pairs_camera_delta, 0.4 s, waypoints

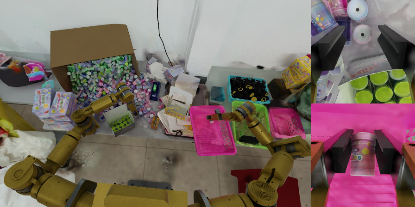R 399 100 1254, -5 9 99, 100 -6 6, 25. L -144 74 1301, 13 44 89, 33 82 -46, 41. Camera 1243, 2 -49 -87

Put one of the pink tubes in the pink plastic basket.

R: position x=+2 y=+3 z=+3 grip=+12 | L: grip=-1
